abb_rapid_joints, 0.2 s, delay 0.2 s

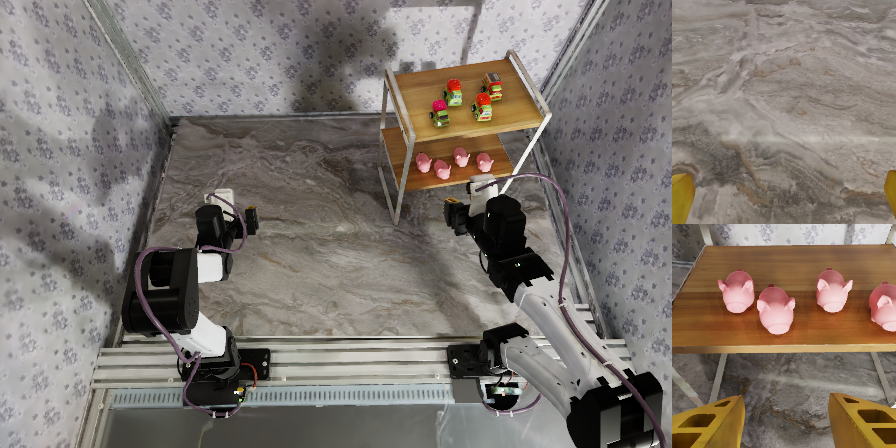R joints 15 50 32 -7 4 1, 313 -238 199, 90 15 -42, 16 -99 1, 43. L joints 2 90 23 38 1 1, 381 325 61, 87 4 -49, 4 -100 -2, 93. Camera -149 33 951, 48 1 -88, -1 -100 -2
T_ROB_R: MoveAbsJ [14.5,49.9,31.9,-6.5,4.3,1.3], vmax, fine, tool0;
T_ROB_R: g_MoveTo 43.2;
T_ROB_L: MoveAbsJ [1.8,89.8,22.8,38.2,0.9,1.0], vmax, fine, tool0;
T_ROB_L: g_MoveTo 93.0;

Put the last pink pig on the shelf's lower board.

T_ROB_R: MoveAbsJ [14.6,49.5,31.6,-6.9,4.8,1.9], vmax, fine, tool0;
T_ROB_R: g_MoveTo 44.1;
